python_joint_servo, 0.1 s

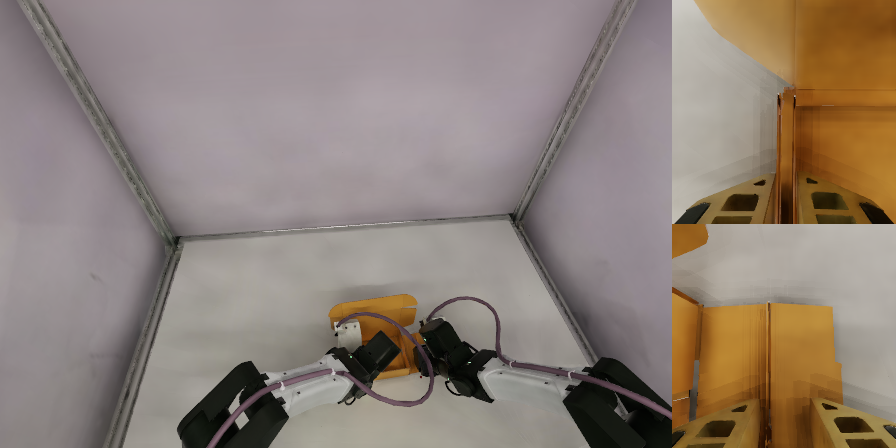R joints 32 90 34 -2 12 24, 301 -159 19, 55 10 -83, 8 -99 -6, 23. L joints -54 109 63 -24 -30 -53, 299 39 36, 58 6 -82, 8 -100 -2, 6. Camera -41 63 884, 68 -2 -73, -7 -100 -3
right.servo_j([0.557, 1.576, 0.601, -0.035, 0.203, 0.418])
right.gripper.move(0.023)
left.servo_j([-0.934, 1.901, 1.100, -0.427, -0.530, -0.922])
left.gripper.move(0.006)

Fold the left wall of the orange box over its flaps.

right.servo_j([0.558, 1.601, 0.605, -0.040, 0.272, 0.399])
right.gripper.move(0.022)
left.servo_j([-0.932, 1.906, 1.106, -0.443, -0.528, -0.961])
left.gripper.move(0.002)
